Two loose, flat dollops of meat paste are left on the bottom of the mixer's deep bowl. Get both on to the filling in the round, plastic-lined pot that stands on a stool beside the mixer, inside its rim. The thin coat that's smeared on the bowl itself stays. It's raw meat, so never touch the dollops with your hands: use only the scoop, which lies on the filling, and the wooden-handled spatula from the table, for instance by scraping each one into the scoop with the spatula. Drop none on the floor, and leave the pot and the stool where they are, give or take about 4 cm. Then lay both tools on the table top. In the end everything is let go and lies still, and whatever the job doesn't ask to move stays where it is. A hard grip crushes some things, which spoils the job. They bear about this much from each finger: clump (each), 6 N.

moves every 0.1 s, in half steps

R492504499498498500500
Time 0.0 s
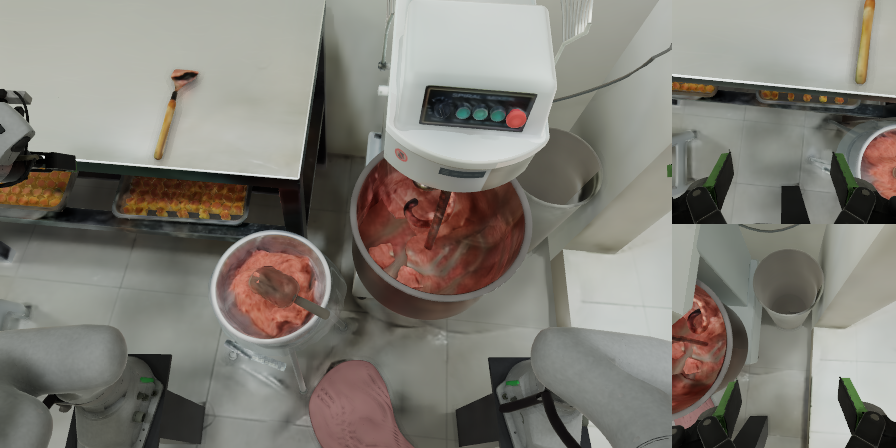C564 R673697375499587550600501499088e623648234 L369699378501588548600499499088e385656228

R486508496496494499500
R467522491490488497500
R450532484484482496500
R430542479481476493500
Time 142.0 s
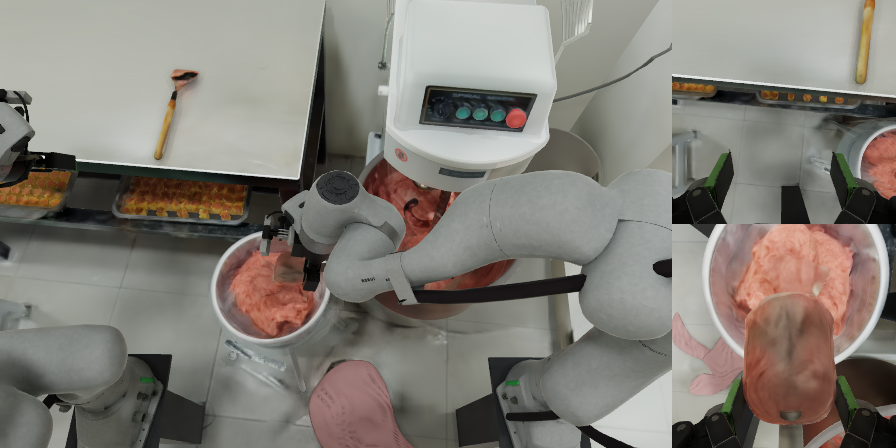C564 R488757347481598498505503600080e595635307 L369699378501588548600499499088e385656228

R489496504
R493498503
R496500501
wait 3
R496484501
R493470503
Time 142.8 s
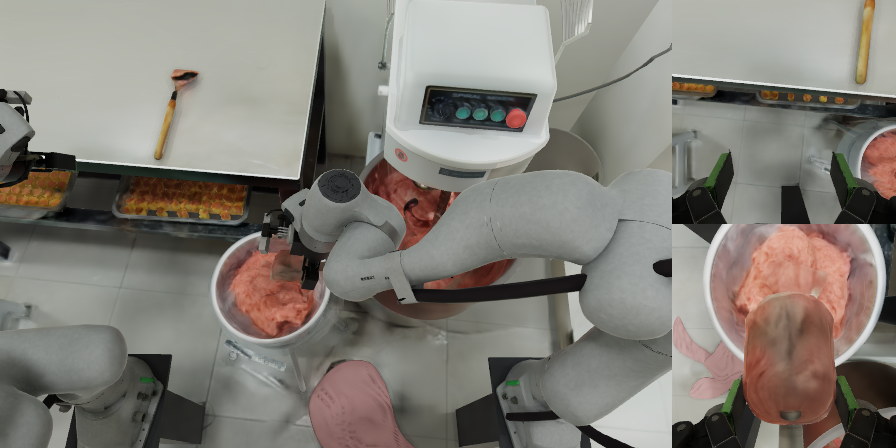C564 R487756348479598497505504600080e595635307 L369699378501588548600499499088e385656228

R491430509500502498490
R494394513501504494490
R496362516499506492490
R496344516500508490490
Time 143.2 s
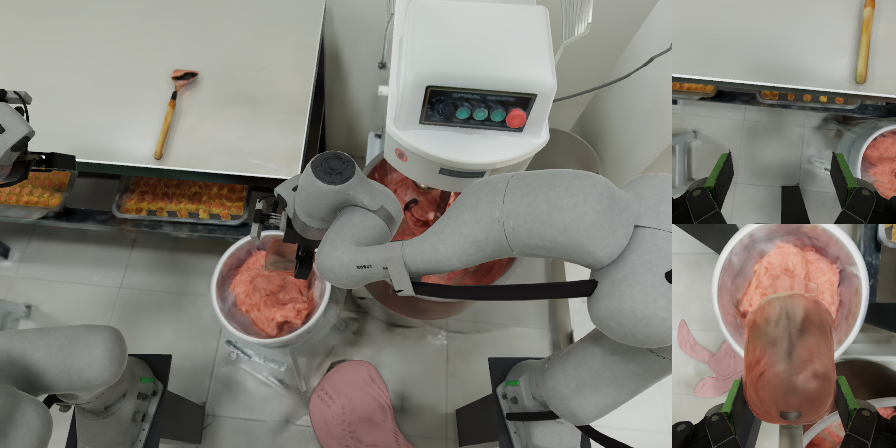C564 R484743350480598498506504600080e597634304 L369699378501588548600499499088e385656228

R495340518501510492490
R495346519499512492490
R486366538500518502490
R477382559500522510490
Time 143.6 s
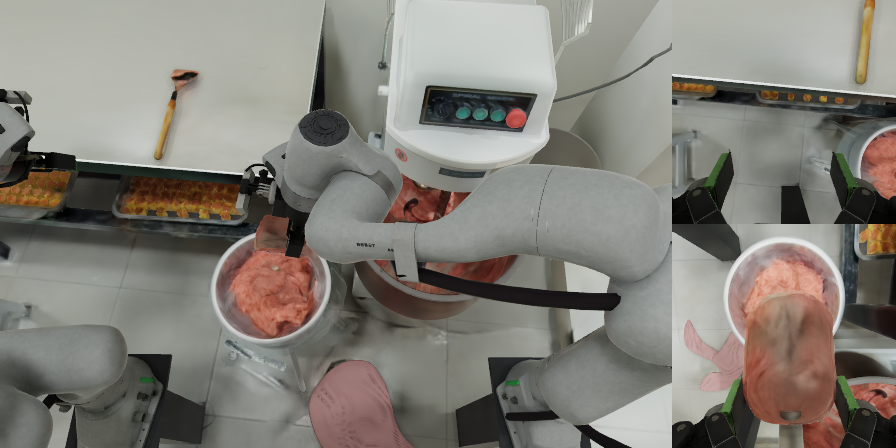C564 R481720353479598500509502600080e600632299 L369699378501588548600499499088e385656228

R470412576499522518490
R471434583499524522490
R469448584500522524490
R462462589500522524490
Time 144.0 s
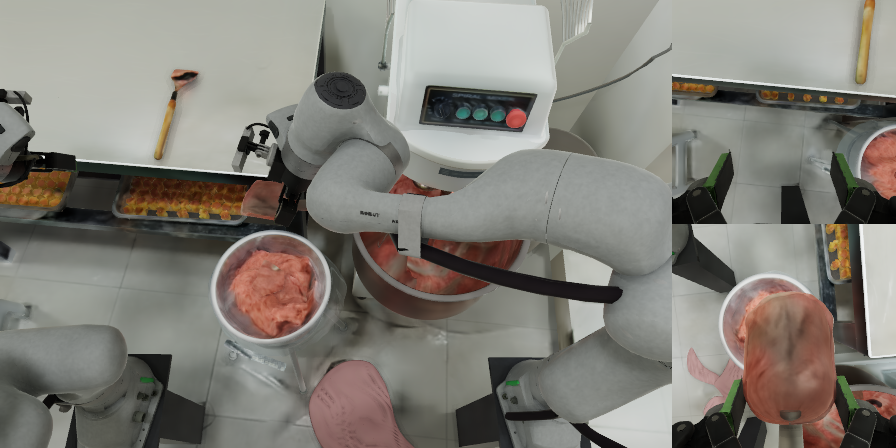C564 R477709364468595503517502598080e600632301 L369699378501588548600499499088e385656228

R456472591501520522490
R452480588501516520490
R446498593500516516490
R441512596498514514490
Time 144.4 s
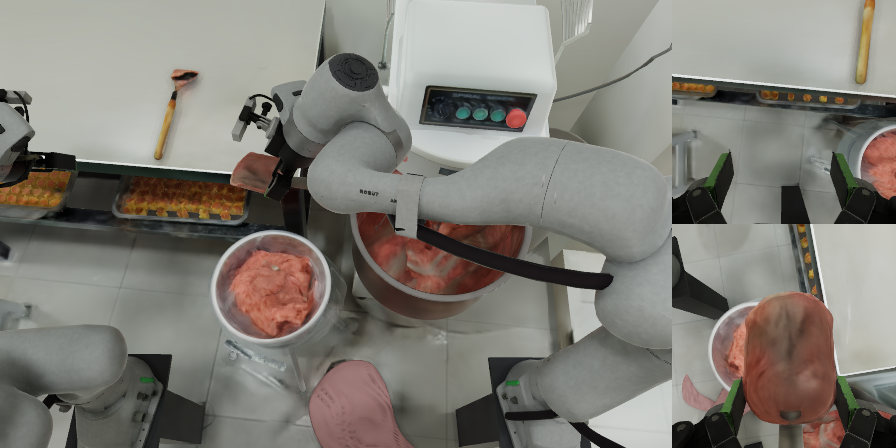C564 R473704375458591508523502597080e599634305 L369699378501588548600499499088e385656228

R439522600496514512490
R438528604497514508490
R437532608499514506490
R437534610501514504490
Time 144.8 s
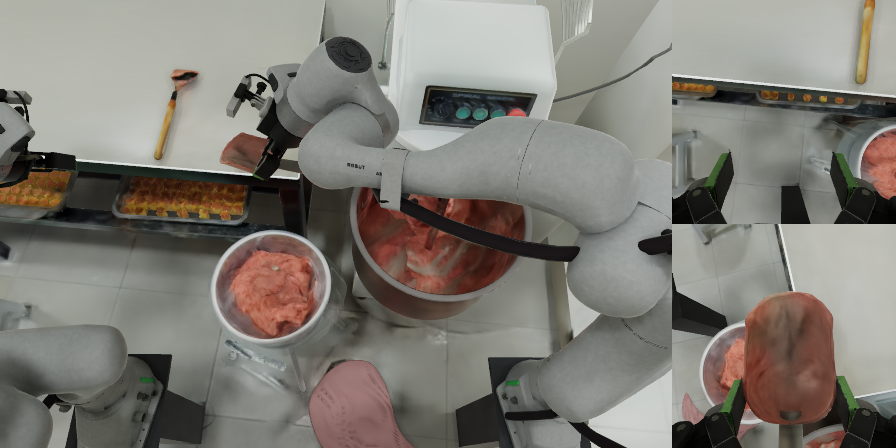C564 R466706388453588508527505596080e595638314 L369699378501588548600499499088e385656228

R449528581502512502490
R448530579502512502490
R445530581504514501490
R442530592504514501490
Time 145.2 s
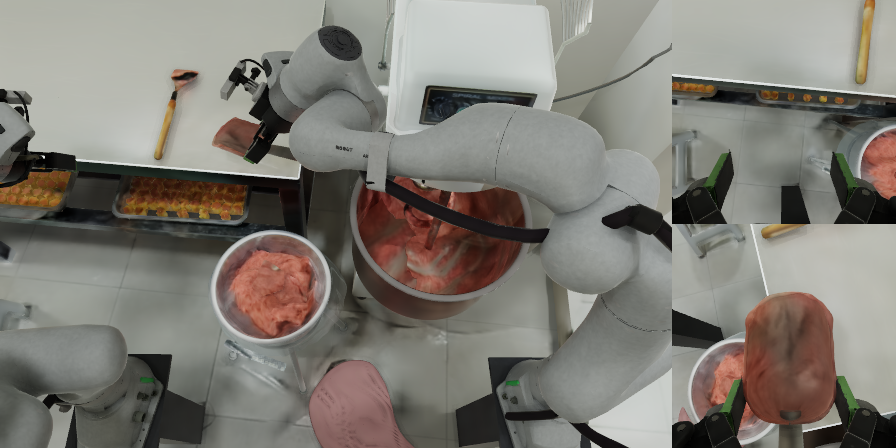C564 R461708398451586510530506595080e590643322 L369699378501588548600499499088e385656228

R450528575504512501490
R448538579504512501490
R449544583504514501490
R450544579504514501490
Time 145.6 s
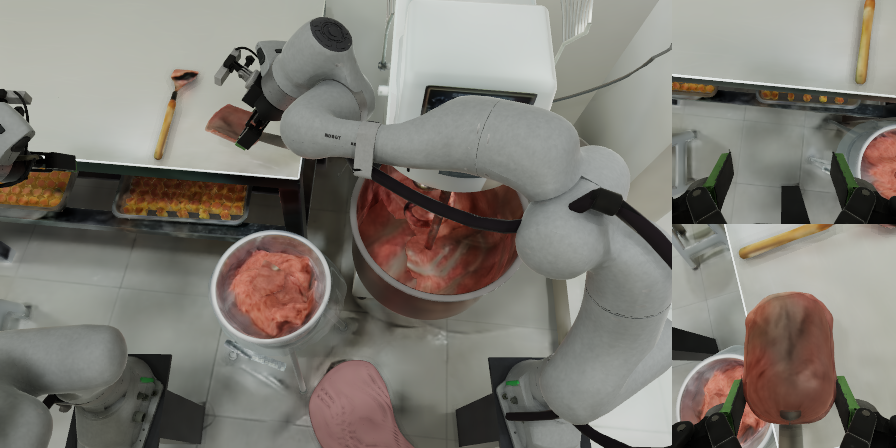C564 R456711408449585512533506594080e585649329 L369699378501588548600499499088e385656228

R453556568504512499490
R462564553504510499490
R468562538505508497490
R476560525503508494490e462536510
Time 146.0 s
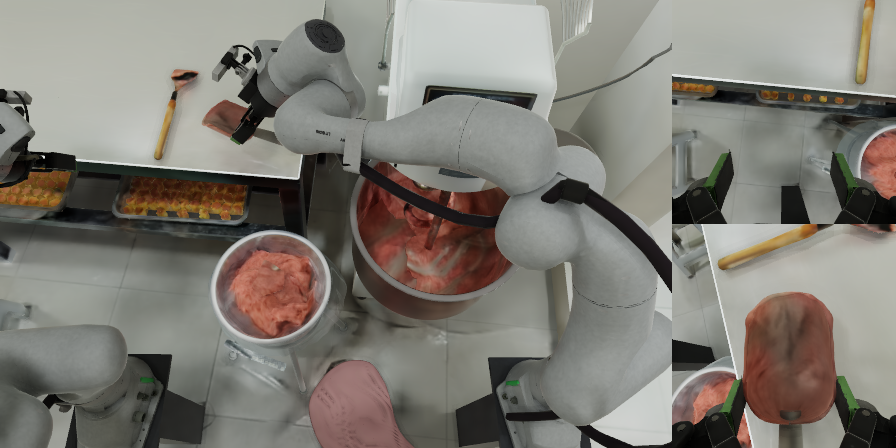C564 R452717414447584513534507594080e581655333 L369699378501588548600499499088e385656228

R483552518503508494490e467528503
R484546512505506495490
R483540506503506496490
R486540502
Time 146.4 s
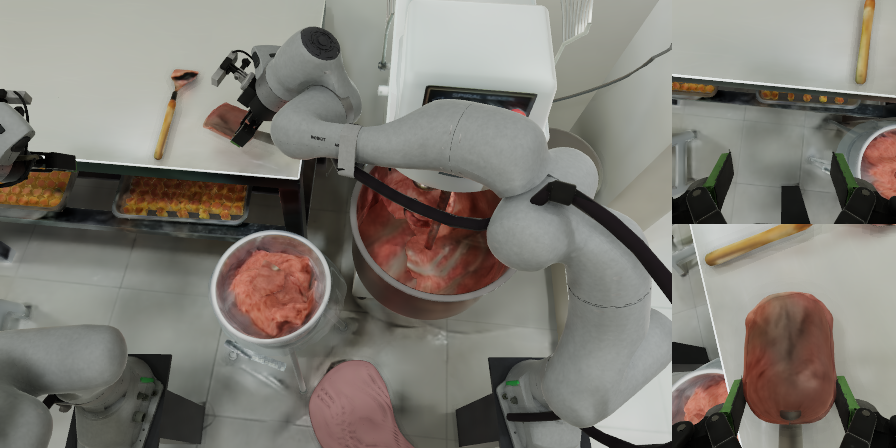C564 R452721415448584515535505593080e579657334 L369699378501588548600499499088e385656228

R488542502
R490542502
R491542503
R492540501
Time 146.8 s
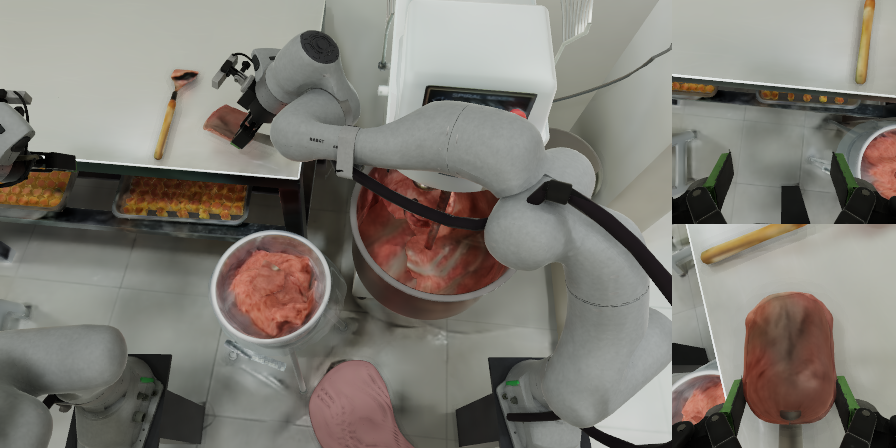C564 R451723416448584515535506593080e579658334 L369699378501588548600499499088e385656228

R492536499
R492532499
R492528497
R494528497
R494528497
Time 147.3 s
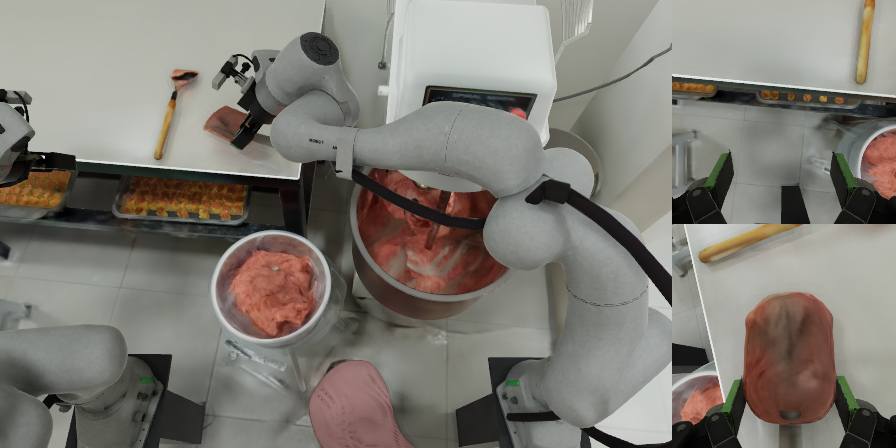C564 R451724416448584515536506593080e579658334 L369699378501588548600499499088e385656228

R494528499
R494524499
R494518499
R498508502
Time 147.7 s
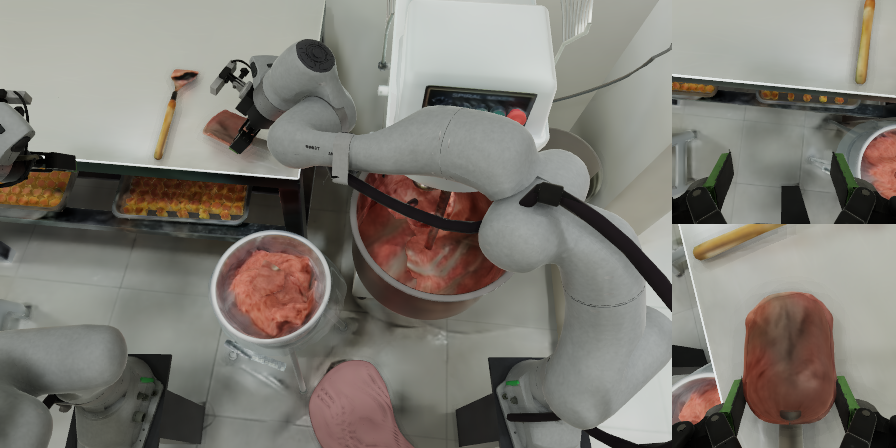C564 R450726415449585516537505593080e577659334 L369699378501588548600499499088e385656228

R502504502
R503504505
R504504503
R504504503
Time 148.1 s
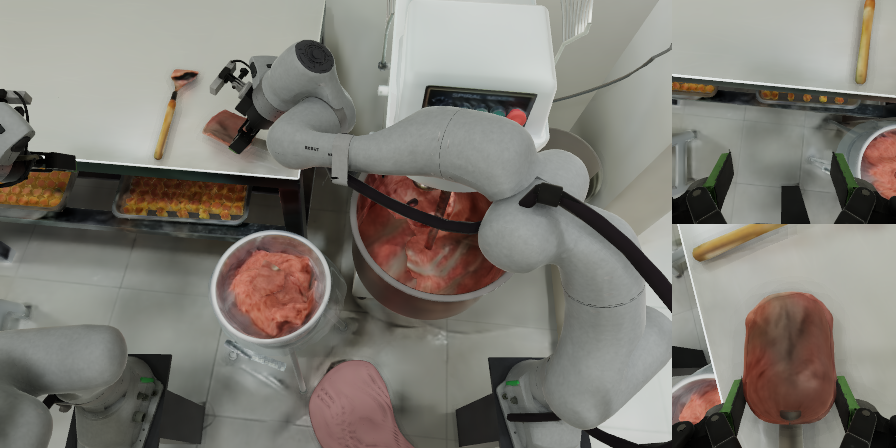C564 R450726415449585516538505593080e577659334 L369699378501588548600499499088e385656228

R504504503
R504504503
R502504502
R502504500
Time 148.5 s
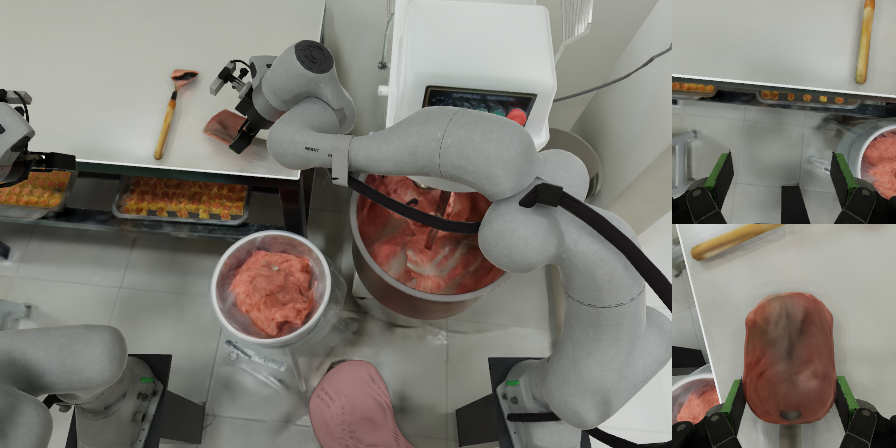C564 R450726416450585516538504593080e577659334 L369699378501588548600499499088e385656228

R502504500
R502504500
R502504500498500500514
R502504500498500500508
R502504500498500500508
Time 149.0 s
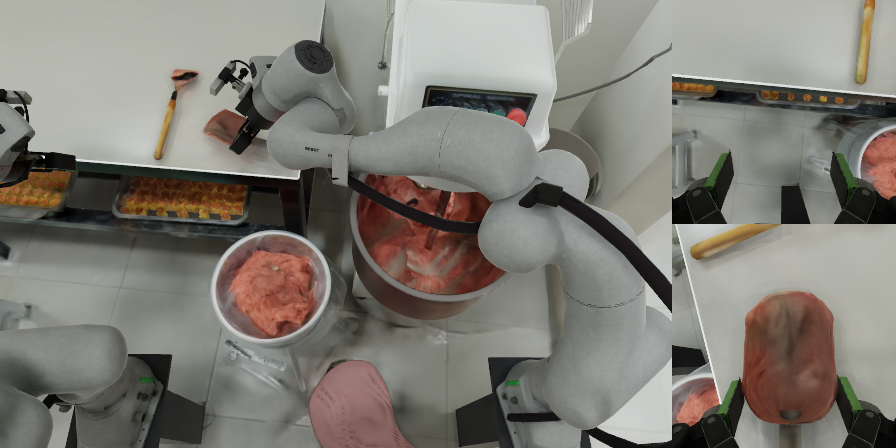C564 R450727416450585516538505593086e577659334 L369699378501588548600499499088e385656228

R502502500500500500505
R498492502
R496484499
R496482499
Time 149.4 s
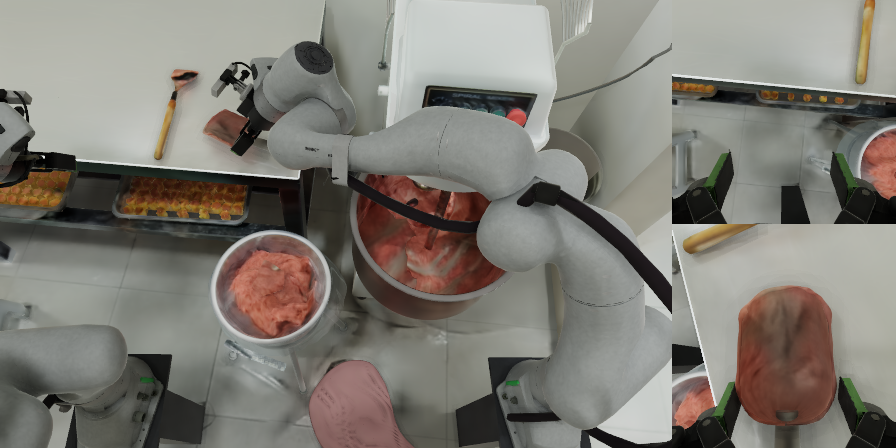C564 R451728416450585516538505592088e577660334 L369699378501588548600499499088e385656228

R496486497
R497490495
R499494494
R499496494
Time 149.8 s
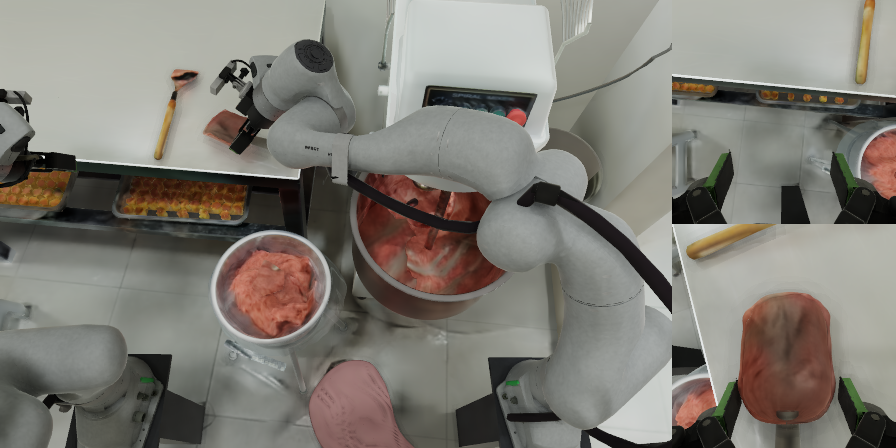C564 R450727416450585516538505592088e577660334 L369699378501588548600499499088e385656228

R503492494
R509488495
R517476494
R526466492
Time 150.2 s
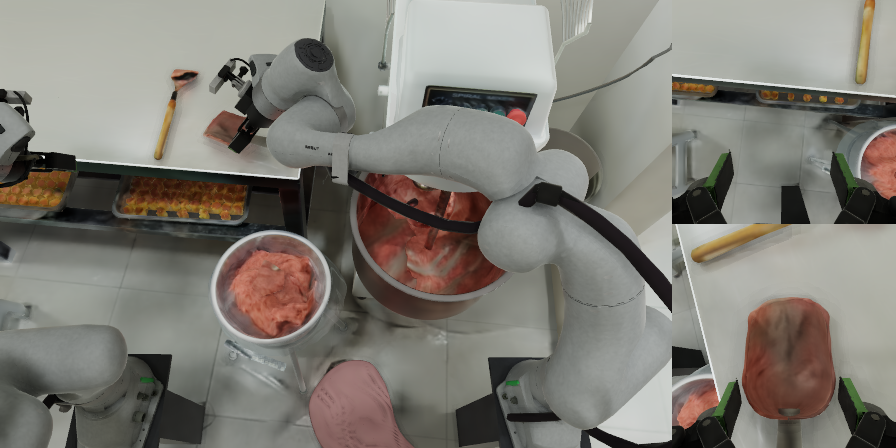C564 R450725416449585517538504593088e577659334 L369699378501588548600499499088e385656228

R536448487
R547436483
R556420476
R563410471494498497500
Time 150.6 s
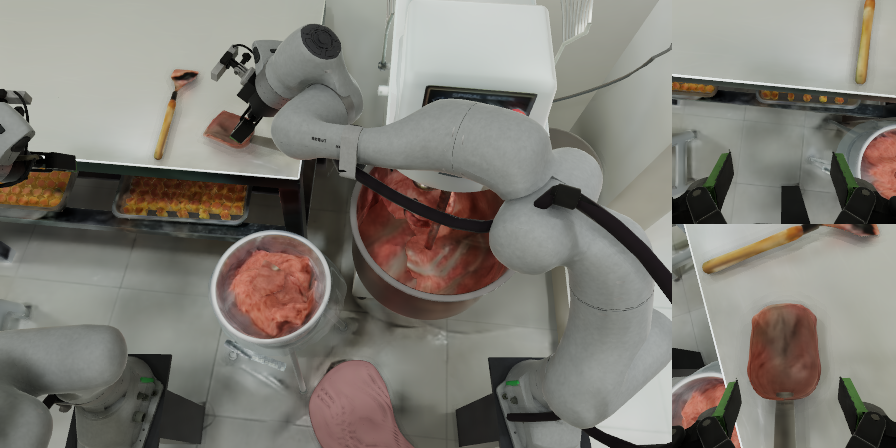C564 R453715416449584519538502593088e581654331 L369699378501588548600499499088e385656228

R564406467494498497500
R562406467492498497500
R551428467492498499500
R541450470492498501500
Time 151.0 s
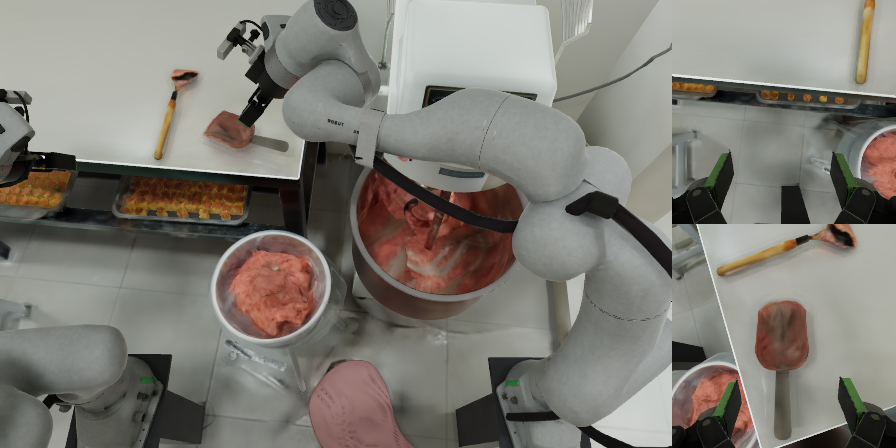C564 R460700415450585519538501592088e585648327 L369699378501588548600499499088e385656228

R528478476492498501500
R519500479492498501500
R515508482492498501500
R513510484492498501500
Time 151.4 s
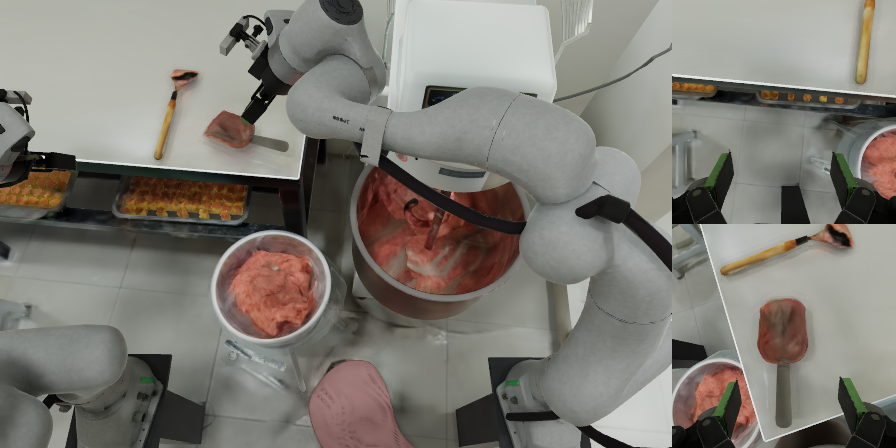C564 R462697414451585519538501592088e587647326 L369699378501588548600499499088e385656228

R511508483492498501500
R510506485491498503500
R510504487494496501500
R510500489
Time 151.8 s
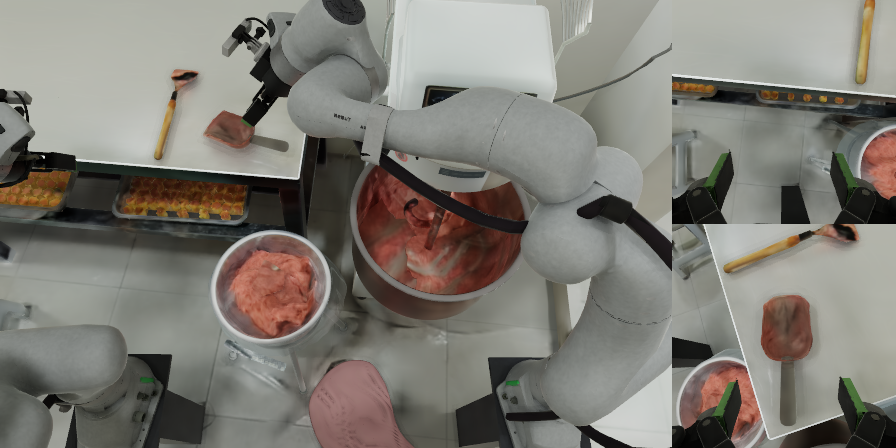C564 R462699412450585517539505592088e587646326 L369699378501588548600499499088e385656228

R507498493
R503498496
hold
hold
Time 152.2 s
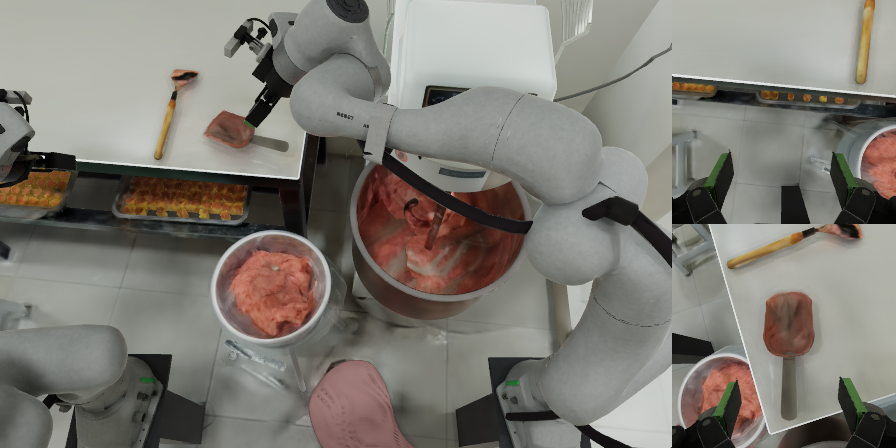C564 R463698411450585516537505593088e588645325 L369699378501588548600499499088e385656228

hold
hold
hold
hold
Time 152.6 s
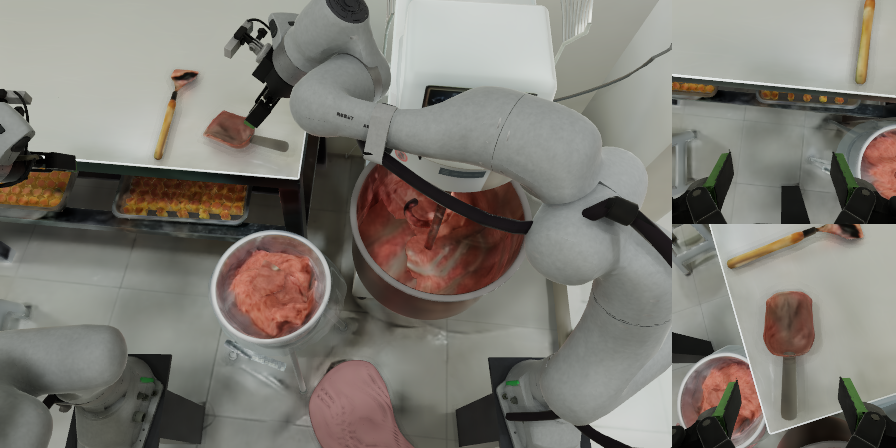C564 R463698411450585516537505593088e588645325 L369699378501588548600499499088e385656228

hold
hold
hold
hold
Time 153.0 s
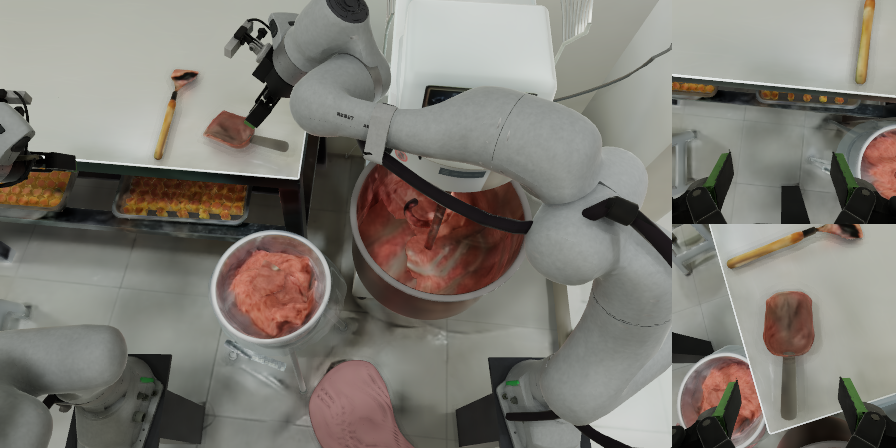C564 R463698411450585516537505593088e588645325 L369699378501588548600499499088e385656228

hold
hold
hold
hold
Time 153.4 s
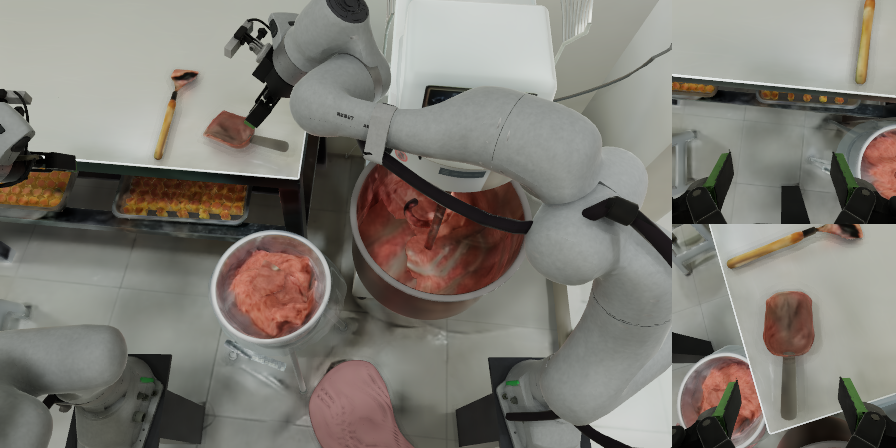C564 R463698411450585516537505593088e588645325 L369699378501588548600499499088e385656228

done
